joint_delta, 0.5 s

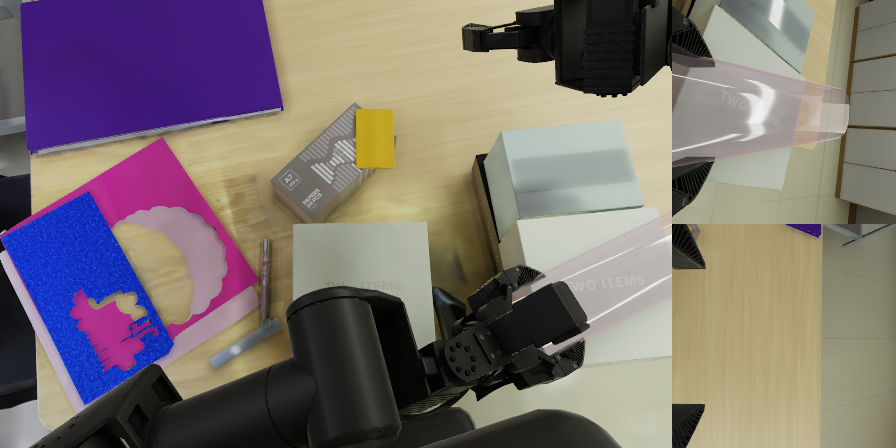R joints -76 -67 83 -103 -113 30 -43, 588 -308 252, 66 0 -75, 0 -100 1, 108. L joints -29 10 -71 -123 41 64 16, 225 -266 197, 19 -80 -57, -97 -24 0, 81. Camera 154 17 880, 32 -7 -94, -21 -98 0

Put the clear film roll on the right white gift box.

L494498475524500468507489
